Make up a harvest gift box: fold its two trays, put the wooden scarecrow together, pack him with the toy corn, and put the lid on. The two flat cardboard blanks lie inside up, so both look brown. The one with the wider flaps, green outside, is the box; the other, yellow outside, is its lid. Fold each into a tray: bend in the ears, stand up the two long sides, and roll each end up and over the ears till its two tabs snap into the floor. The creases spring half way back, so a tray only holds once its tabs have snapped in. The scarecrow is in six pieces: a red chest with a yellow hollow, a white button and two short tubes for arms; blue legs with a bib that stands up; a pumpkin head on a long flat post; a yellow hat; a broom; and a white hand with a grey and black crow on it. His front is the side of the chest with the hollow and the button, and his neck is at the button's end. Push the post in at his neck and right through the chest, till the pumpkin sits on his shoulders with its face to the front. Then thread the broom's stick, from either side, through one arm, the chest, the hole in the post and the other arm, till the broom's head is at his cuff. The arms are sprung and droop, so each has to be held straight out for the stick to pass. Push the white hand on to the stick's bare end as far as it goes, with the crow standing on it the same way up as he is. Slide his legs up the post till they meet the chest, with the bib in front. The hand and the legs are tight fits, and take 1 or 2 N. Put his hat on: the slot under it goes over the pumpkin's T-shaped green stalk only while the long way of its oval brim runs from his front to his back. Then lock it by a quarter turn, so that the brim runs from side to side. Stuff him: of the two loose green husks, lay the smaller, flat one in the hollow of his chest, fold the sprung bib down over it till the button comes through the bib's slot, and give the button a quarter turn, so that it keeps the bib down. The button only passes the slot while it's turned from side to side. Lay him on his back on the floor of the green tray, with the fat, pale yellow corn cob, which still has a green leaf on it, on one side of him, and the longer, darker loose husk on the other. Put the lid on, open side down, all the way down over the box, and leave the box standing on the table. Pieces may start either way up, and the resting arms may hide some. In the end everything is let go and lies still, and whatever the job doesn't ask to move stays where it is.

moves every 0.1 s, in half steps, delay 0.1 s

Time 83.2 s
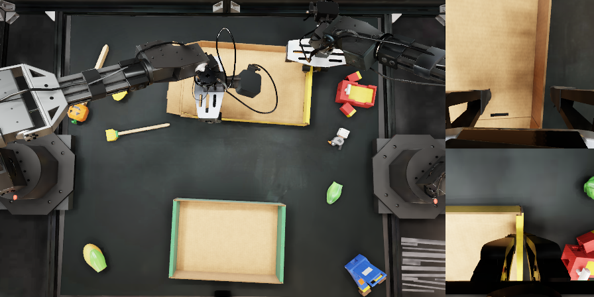C586 R555708315503600501400503504008 L494703290517597486501514599066

R491502503498492500493 L465474467521498487500
R489502504500490500493 L457484466523498488500
R485502505500484500493 L441488465526494488500
R487506504500488500493 L459486470520496489500
R485508503498486500493 L455490468522498490500
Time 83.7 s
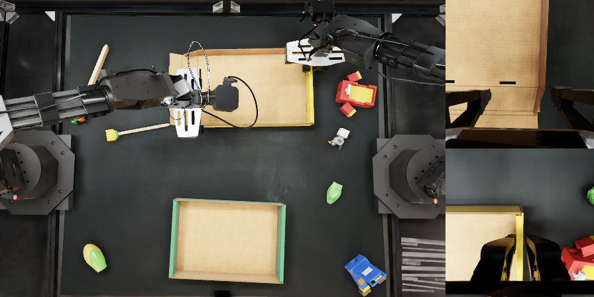C586 R554707315503600501400503494008 L484699284525597505495496600066

R485506505498484500493 L443492467524494490500
R486508501498488500493 L456492472520498491500
R488502498500500498540 L477494480511504496500
R491500496501508494540 L489498492504504499500
R484500497499508492540 L495500493
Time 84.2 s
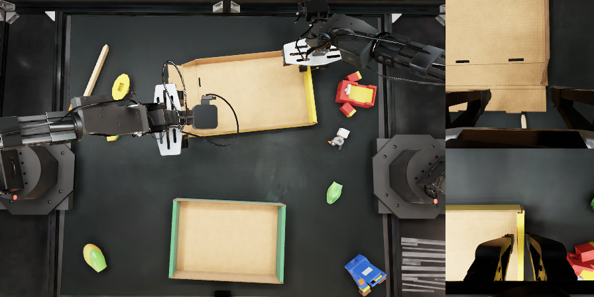C586 R553707315504600501401505489036 L477698281529594517490485598066

R478502498499504492531 L497500493
R476506500499502492518 L497498493
R476506498500500490508 L497500491
R476506498500502490500 L499498494
R476504500500502490500 L499500496
